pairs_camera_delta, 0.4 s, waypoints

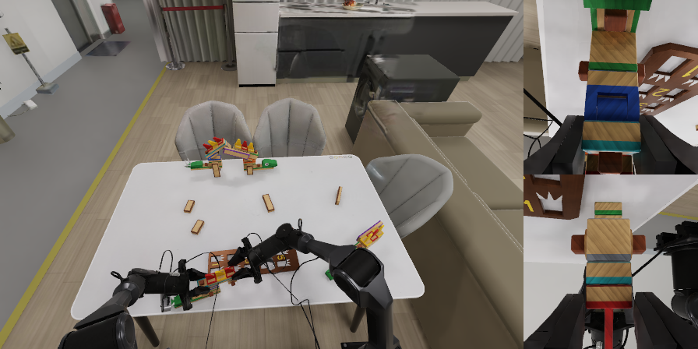R -92 318 789, -80 57 20, 32 69 -65, 31. L -190 363 787, 68 31 67, -33 -68 66, 31. Camera 907, 0 -69 -72

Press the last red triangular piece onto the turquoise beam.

R: position x=+0 y=-2 z=-2 rotation rx=-0.3 ry=-0.4 rz=+0.3 grip=-31 | L: position x=+0 y=+0 z=+0 rotation rx=-0.1 ry=-0.1 rz=-0.1 grip=-31
